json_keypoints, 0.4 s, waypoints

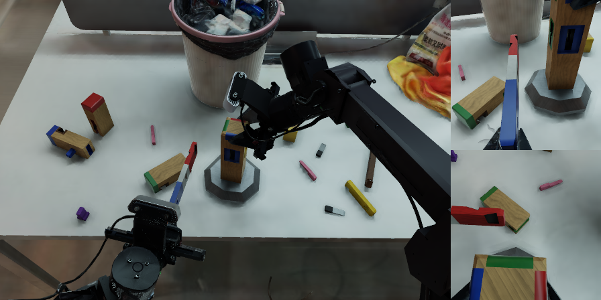R 426 2 187, 14 69 -71, 98 -20 0, 48. L 272 118 136, 95 -17 -27, -18 -98 0, 10. Camera -2 12 716, 58 2 -81, 6 -100 2
{"right": {"points": [409.3, -80.9, 272.0, 392.7, 8.5, 186.7, 459.2, -4.9, 186.6]}, "left": {"points": [158.8, 138.2, 168.5, 269.7, 103.0, 135.6, 274.9, 132.1, 135.5]}}

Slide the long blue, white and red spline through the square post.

{"right": {"points": [409.4, -81.1, 272.1, 399.4, 6.9, 186.7, 452.4, -3.9, 186.5]}, "left": {"points": [118.7, 76.6, 168.0, 230.8, 44.9, 137.3, 234.5, 64.6, 137.2]}}
